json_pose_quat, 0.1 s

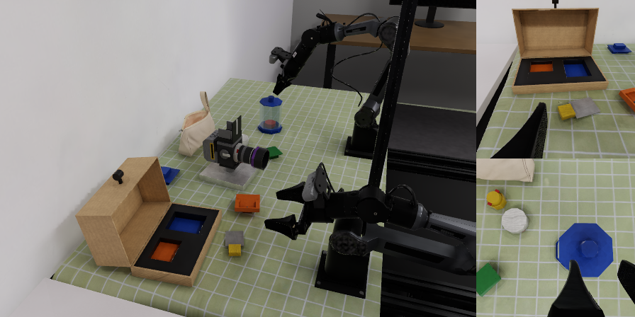R 318 -355 169, 49 -1 -87, -2 -100 0, 44. L 161 302 146, 97 -1 -23, 0 -100 4, 100. Camera 0 1059 745, 27 -81 -52, -95 -32 0
{"right": {"position": [0.318, -0.355, 0.169], "rotation": [0.004, 0.968, -0.008, 0.252], "gripper": 0.044}, "left": {"position": [0.161, 0.302, 0.146], "rotation": [0.016, 0.784, 0.012, 0.620], "gripper": 0.100}}

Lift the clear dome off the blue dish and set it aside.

{"right": {"position": [0.322, -0.355, 0.163], "rotation": [0.004, 0.968, -0.009, 0.252]}}
